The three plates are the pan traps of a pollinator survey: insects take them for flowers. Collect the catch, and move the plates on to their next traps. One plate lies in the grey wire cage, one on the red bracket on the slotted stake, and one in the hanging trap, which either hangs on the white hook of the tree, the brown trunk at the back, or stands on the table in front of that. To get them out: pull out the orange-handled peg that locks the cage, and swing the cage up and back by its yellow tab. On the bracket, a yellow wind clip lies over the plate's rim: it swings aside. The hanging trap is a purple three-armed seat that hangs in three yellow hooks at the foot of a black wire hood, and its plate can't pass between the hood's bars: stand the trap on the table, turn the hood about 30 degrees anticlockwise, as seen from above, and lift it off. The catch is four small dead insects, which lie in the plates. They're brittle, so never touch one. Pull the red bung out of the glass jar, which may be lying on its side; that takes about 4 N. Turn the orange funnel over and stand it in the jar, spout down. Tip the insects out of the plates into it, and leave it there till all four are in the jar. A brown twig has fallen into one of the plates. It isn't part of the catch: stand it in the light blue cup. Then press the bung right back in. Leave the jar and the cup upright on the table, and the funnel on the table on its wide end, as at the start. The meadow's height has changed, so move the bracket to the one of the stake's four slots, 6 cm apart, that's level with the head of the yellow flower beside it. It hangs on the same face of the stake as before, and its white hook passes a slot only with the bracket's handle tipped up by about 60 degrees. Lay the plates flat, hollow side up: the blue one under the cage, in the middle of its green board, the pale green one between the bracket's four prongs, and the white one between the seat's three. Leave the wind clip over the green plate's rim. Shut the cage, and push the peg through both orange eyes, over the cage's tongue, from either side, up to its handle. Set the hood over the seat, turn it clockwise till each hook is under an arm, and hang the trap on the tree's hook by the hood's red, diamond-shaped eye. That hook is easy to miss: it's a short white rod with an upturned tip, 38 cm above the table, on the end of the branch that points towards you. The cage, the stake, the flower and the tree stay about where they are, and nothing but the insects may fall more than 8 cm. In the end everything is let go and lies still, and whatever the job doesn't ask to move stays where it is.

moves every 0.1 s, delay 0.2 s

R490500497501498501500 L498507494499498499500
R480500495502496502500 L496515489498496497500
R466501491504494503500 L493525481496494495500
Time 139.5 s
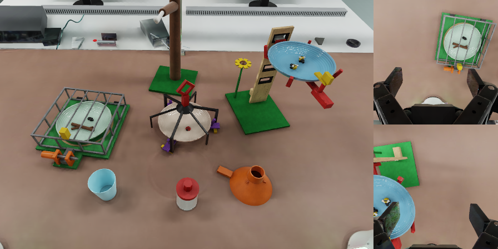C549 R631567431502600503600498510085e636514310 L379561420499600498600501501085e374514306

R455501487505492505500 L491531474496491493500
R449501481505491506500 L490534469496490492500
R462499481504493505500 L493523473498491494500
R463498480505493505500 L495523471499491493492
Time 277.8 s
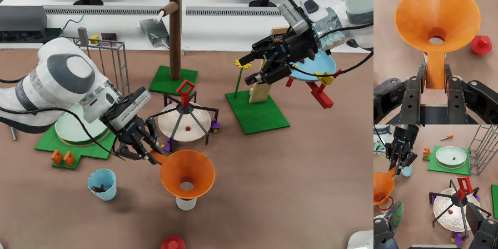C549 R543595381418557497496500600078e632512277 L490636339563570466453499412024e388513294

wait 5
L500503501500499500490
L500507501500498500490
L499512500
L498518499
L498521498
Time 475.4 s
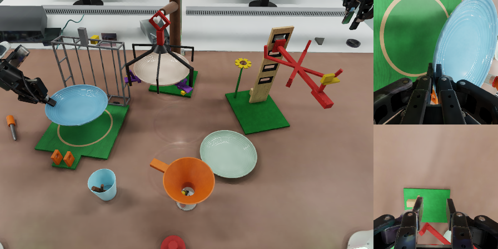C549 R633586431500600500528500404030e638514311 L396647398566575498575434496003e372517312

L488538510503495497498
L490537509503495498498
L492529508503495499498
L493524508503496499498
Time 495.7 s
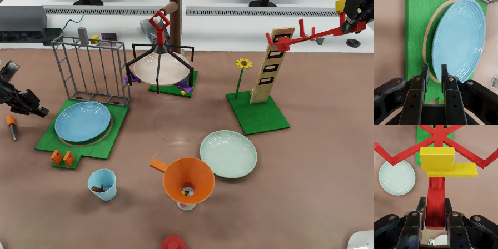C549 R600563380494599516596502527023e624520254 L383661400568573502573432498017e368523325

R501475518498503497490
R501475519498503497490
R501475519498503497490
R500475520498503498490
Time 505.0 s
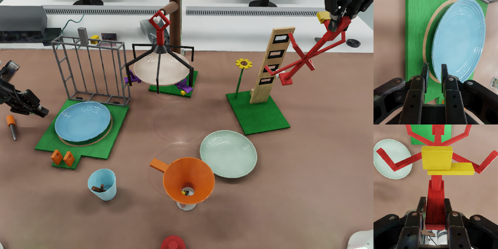C549 R599568389503599486597501522022e627512285 L383661400568573502574432498017e368523325

R497513499
R496509501
R495507503
R495505505
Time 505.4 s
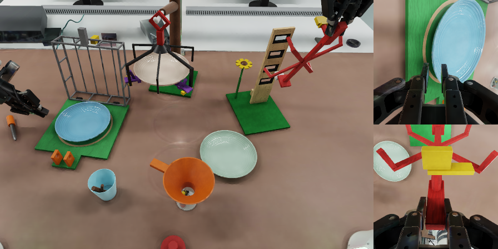C549 R599572390502599486598501522022e627512285 L383661400568573502574432498017e368523325

R494505507
R494505507
R495505506
R495505505
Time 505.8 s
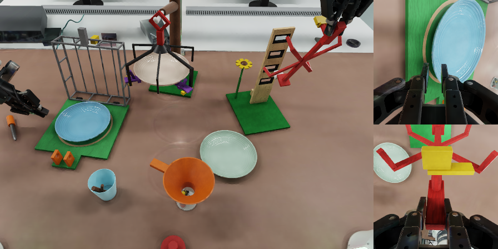C549 R599572391502599487598501522022e627512285 L383661400568573502574432498017e368523325

R495504504
R495503504
R495503503
R495503503
R495503503
R495503503
R495503503
R496502504
R497501504
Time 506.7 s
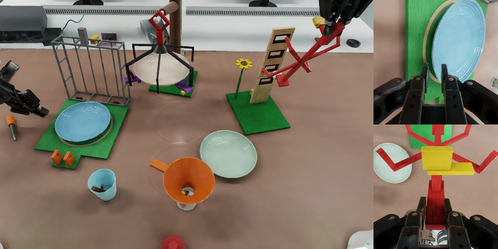C549 R598573392502599487597501522022e627512286 L383661400568573502574432498017e368523325

R499500503
R500499502
hold
hold
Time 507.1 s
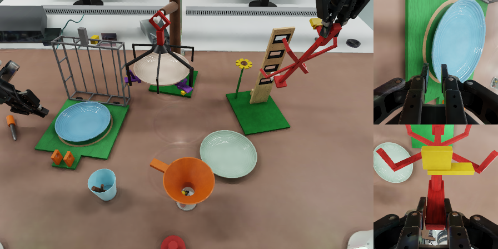C549 R597573392502599486597502523022e627512288 L383661400568573502574432498017e368523325

hold
R499499503
R499499506
R498499508
R498500510
R498499512
R498499512
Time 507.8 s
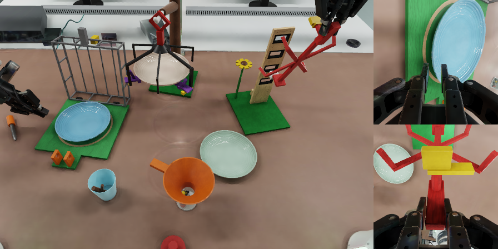C549 R597573394501599486597502523022e627512289 L383661400568573502573432498017e368523325

R499498513
R500497513
R501497513500501497490
R501496513500502497490
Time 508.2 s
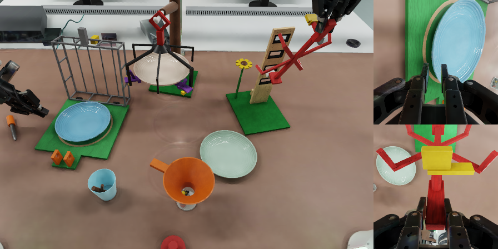C549 R595573397499599485597504524022e628512293 L383661400568573502573432498017e368523325

R500496512500502497490
R500495512500502497490
R500496509500501497490
R500496509500501497490
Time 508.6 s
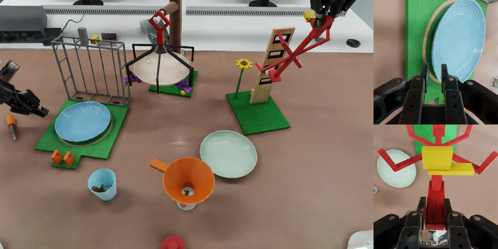C549 R595572400499599486597504524022e628512296 L383661400568573502573432498017e368523325

R500496509499501497490
R500496507499502497490
R500497507499502497490
R499497508499502497490
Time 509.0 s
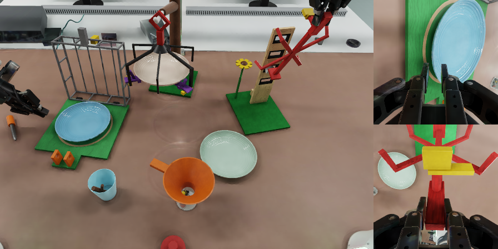C549 R594571403499599486597504525022e629512299 L383661400568573502573432498017e368523325

R500497506499501497490
R500498503499501496490
R501498501499501497490
R501499499499502497490
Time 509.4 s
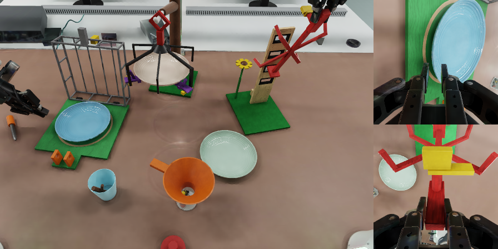C549 R594571405499599486597505524022e629512301 L383661400568573502573432498017e368523325

R501499499499502497490
R501499498499502497490
R501499498499502497490
R501499498499502497490
R501499498499502497490
R501500498499501496490
R502500498499501497490
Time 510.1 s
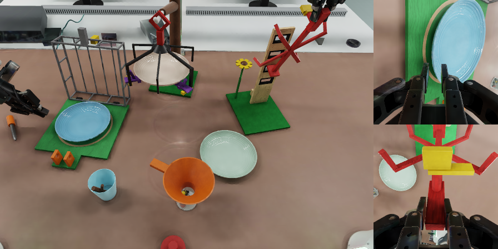C549 R594570406499599486597505524022e630512302 L383661400568573502573432498017e368523325

R502501499
R503501500
R503501499
R503500499
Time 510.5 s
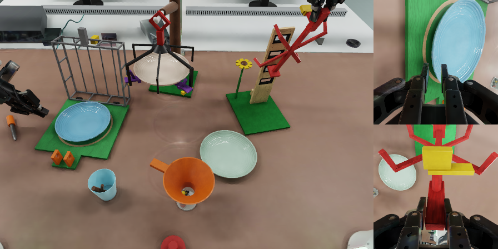C549 R593570405500599486597504524022e629512302 L383661400568573502573432498017e368523325

R503500499
R503500499
R504502495503501498490
R505504492506501499490
R506506487509500500490
R507508481513500501490
R509509476515500503490
R510510473516499504490
R511511471516499505490
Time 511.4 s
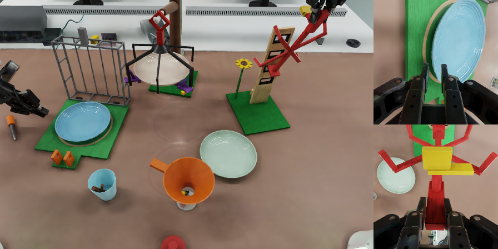C549 R593571405500600491597502523022e628512297 L383661400568573502573432498017e368523325

R510513471516499505490
R509516472515499505490
R508517473515499504490
R508518474514499504490
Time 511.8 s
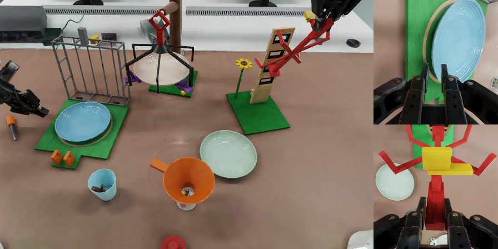C549 R595574399498600503597502524022e625512281 L383661400568573502573432498017e368523325

R508518475514499505490
R508519475514499505490
R509519475514499505490
R508519475514499505490
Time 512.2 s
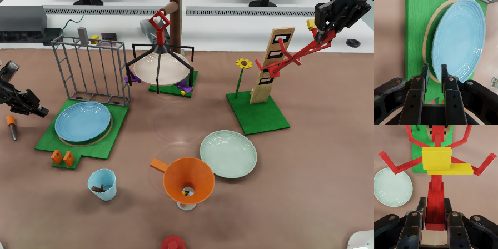C549 R596579394496599513597501524022e623515267 L383661400568573502573432498017e368523325

R508519475514499505490
R508520476514498505490
R508520476514498505490
R508522476515498506490
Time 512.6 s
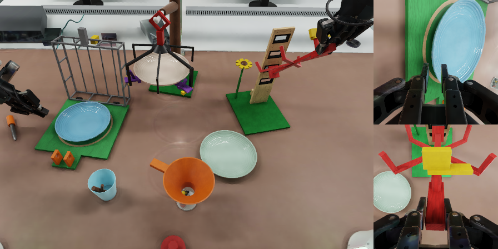C549 R597584389494597523597500524022e623520255 L383661400568573502573432498017e368523325

R508524476516499506490
R509527476515499506490
R510529475514499505490
R510532475510498504490
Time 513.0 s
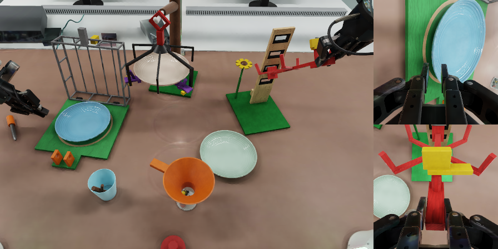C549 R598590385491594533597500524022e624525244 L383661400568573502573432498017e368523325

R510535475505498503490
R510537476501499502490
R508539477498499502490
R507539480497499501490
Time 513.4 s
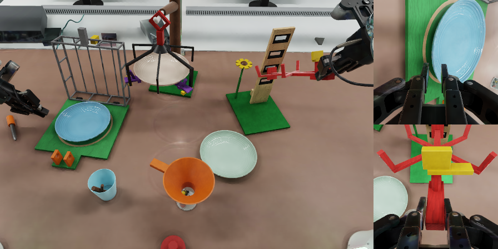C549 R600598380490591540597500524022e627531236 L383661400568573502573432498017e368523325

R505540481496498501490
R504541483495498501490
R503543484494498501490
R502545487493498502490
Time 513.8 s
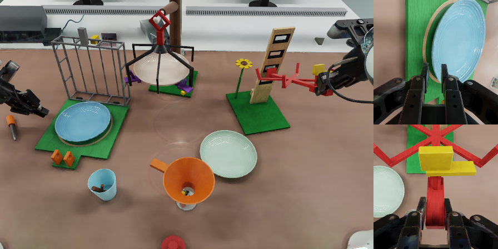C549 R601607376492593535597500524022e628532235 L383661400568573502573432498017e368523325

R502546489493499502490
R501547491493499502490
R501547491493498501490
R500547492493498501490
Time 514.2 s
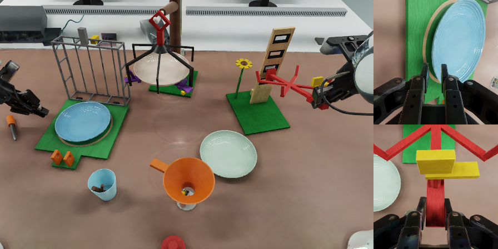C549 R602617373493595529597500524023e627529238 L383661400568573502573432498017e368523325

R500545493493499501490
R501535495495499502490e495487523
R501531497497499502490
R503527500498499502490
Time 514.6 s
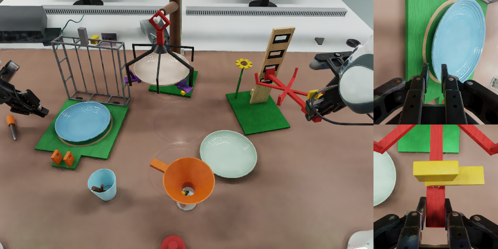C549 R602628371494597522597500524023e627524246 L383661400568573502573432498017e368523325

R504524501499499501490
R504520501
R504518502500499502490
R504516502
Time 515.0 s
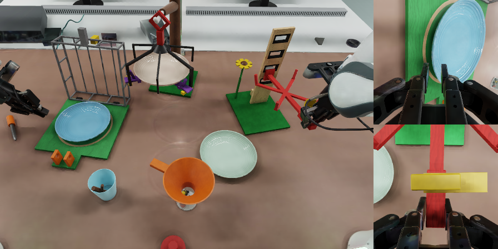C549 R601635370495598517597501524022e625521252 L383661400568573502573432498017e368523325

R505515503500499502490
R505514503
R505514503e492496513
R505512504501499501490e492497511
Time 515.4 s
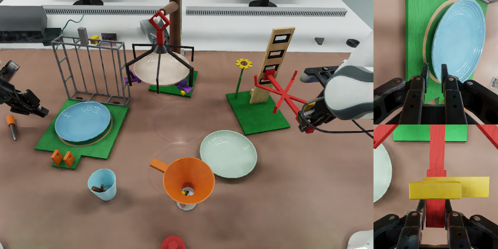C549 R601639370494599515597502524022e625519256 L383661400568573502573432498017e368523325

R505509504
R505505504
R504503504
R503502504
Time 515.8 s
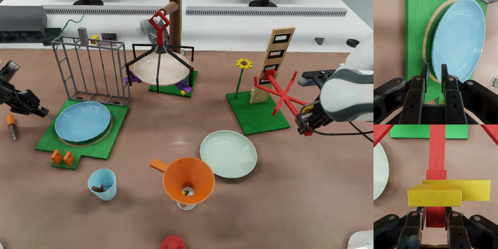C549 R602642370495599514597501524022e623518259 L383661400568573502573432498017e368523325

R503502504
R503502504
R503502504
R503502504
R504501504
R504500504
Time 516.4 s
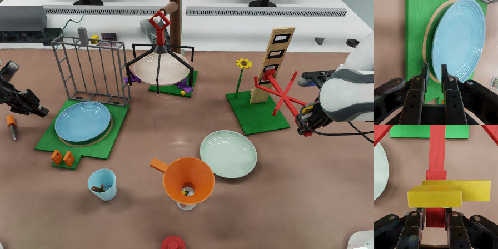C549 R602642370495599514597502524022e623518260 L383661400568573502573432498017e368523325

R502499504
R502498504
R502498504
R502498504
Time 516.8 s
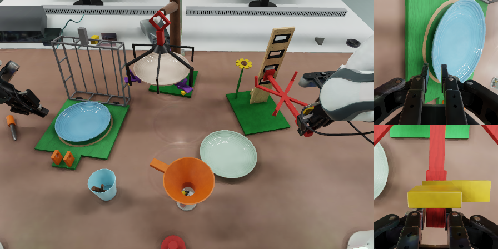C549 R602643370494599514597503525022e623518260 L383661400568573502573432498017e368523325

R502498504
R502498504
R502498504
R501498503
R501498503
R501498503
R501498503502501500528
R501498503502501500528
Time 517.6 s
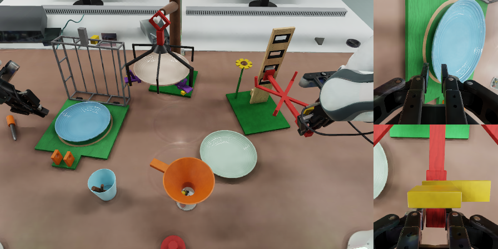C549 R602643370494599514597503525022e623518260 L383661400568573502573432498017e368523325

R501498503502501500528
R501500499500500500519
R501502494498500500508
R501503493
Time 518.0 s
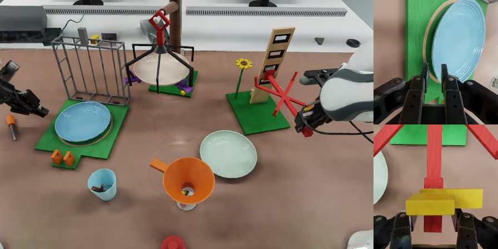C549 R602642372493598518597502525046e623518260 L383661400568573502573432498017e368523325

R501503493
R501503493
R501503493
R501503493
R501503493
R501503493
R501502494
R501501496
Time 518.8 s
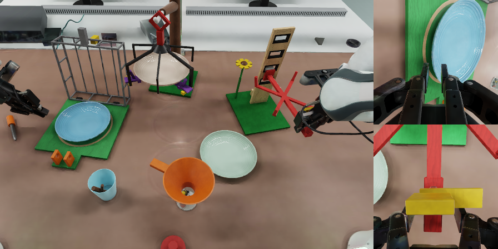C549 R602642372493598517597502525050e623518260 L383661400568573502573432498017e368523325

R500500498
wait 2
R501492498 L503492494
R501485497 L507485488500500501500
R501478497 L512474480500500502500
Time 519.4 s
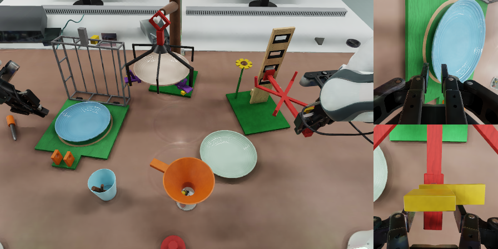C549 R602643371493599516597503525050e623518260 L383661400568573502573432498017e368523325

R502471498 L515465473500499503500
R503466498 L517459468499499505500
R504471498 L512466471498499505500
R505474498 L511465470498499505500
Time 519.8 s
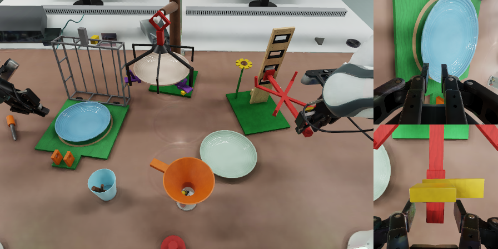C549 R602640369492599514597504524050e623519257 L386656397568573503574432497017e369519318

R505477498 L510466469498499505500
R505478498 L512465467498500506500
R505481499 L510470473498500505500
R505484500e496510485 L512468472498499506500
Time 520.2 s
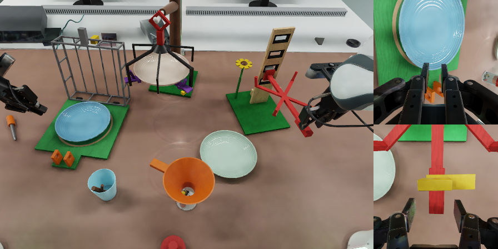C549 R602634369492599515597505524050e623522251 L391646389566575503575434497017e369514304

R505488500501499497500e496508488 L513467471498499506500
R506490500501499497500 L515465469498499507500
R506491501501500497500 L512470474499499506500
R506491502501500497500 L513469473499499507500
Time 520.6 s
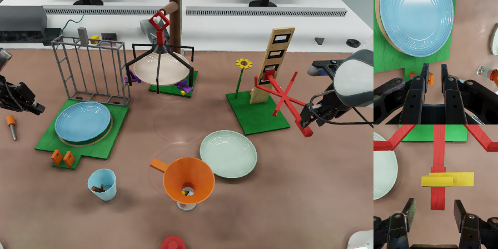C549 R602632368491599514597505525050e623523249 L395637382564576502577436498017e369511289

R505491502501500497500 L514469472499499508500
R505491502502500497500 L517467470499499508500
R505491502502500497500 L514472475499499507500
R505492502502500497500 L517471473499499507500
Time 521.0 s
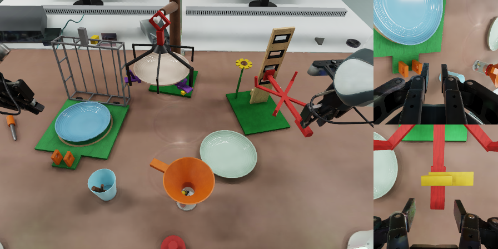C549 R602632368491599514597505525050e622523248 L401629375561579502579439498017e369511274

R505492502502500497500 L519472471498499508500
R505492502502500497500e491508490 L523470469498499509500
R505492502502500497500e490508490 L519475474498499508500
R505491502502500497500 L521476474499499509500
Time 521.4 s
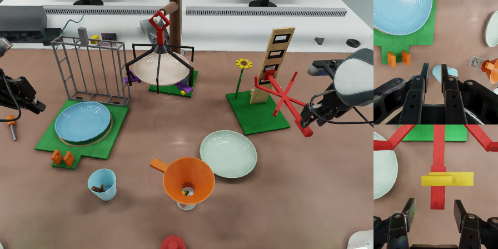C549 R602632368491599514597505525050e622523248 L408622369558581502581442498017e370514260

R504491501 L523478474499498510500
R503491501 L528478473499498511500
R502491501 L522481477499498510500
R502491501 L523482478499498510500
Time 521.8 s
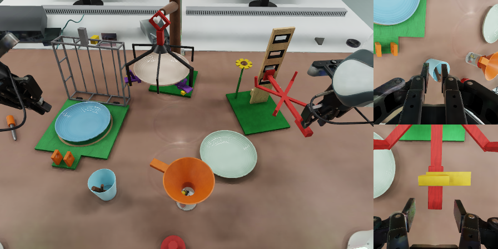C549 R603632368493599514597504525050e621524248 L417615362554584502584446498017e371518249

R502492501 L525484478499498511500
R502492501 L530484477498498512500
R502494501 L525486481499499511500
R501495501 L528485483499499510500
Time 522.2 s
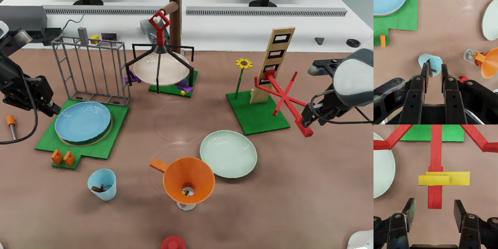C549 R603631368493599515597503525050e621524247 L426612356548588502588452499017e371521242

R501495501e490506494 L532485485499498510500e509504493
R501495501e490507494 L538486485499498511500e512501498
R502495501 L532487488499498509500
R502494502 L536489488498498506500
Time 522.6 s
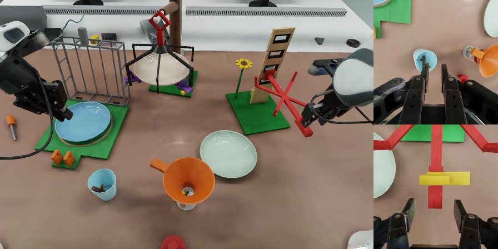C549 R603631368493599515597503525050e620525247 L436610351541591502591459499017e371523238

R502494501 L540491489498498503500
R501494501 L547492488497498501500
R501495501 L543493491497498500500
R501495501 L547497495497498497500
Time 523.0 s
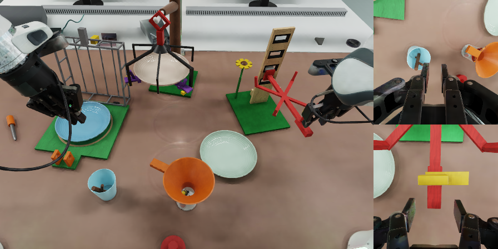C549 R603631368493599515597503525050e619525247 L445608347536593503593464499017e373524238

R501495501 L550500497497498494500
R501495501e491507494 L556503497497498492500
R501495501e490507494 L548503497496498494500
R501495501 L549506498496498493500
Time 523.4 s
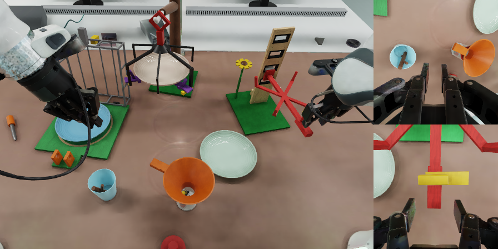C549 R603631368493599515597503525050e619525246 L456608344539592504592461499017e374523239

R502495501 L552508501496498492500
R501496501 L557511502497499491500
R500496501 L549510501497500493500
R500496501 L549514503497501492500
